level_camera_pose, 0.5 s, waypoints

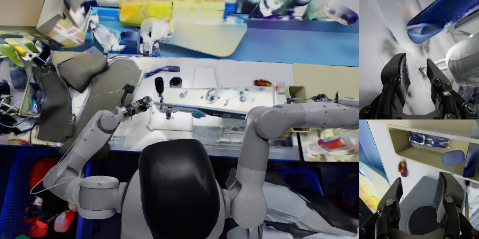R 604 976 374, 3 88 47, -6 47 -88, 48. L -123 1097 435, 83 26 49, 51 -73 -46, 25. Camera 1149, 1 96 30, 100 -1 0
R651744344503588547494547412048 L469774359583526549551427454025

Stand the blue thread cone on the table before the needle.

R651744344503588547494547412049 L471769369592528528538449423057
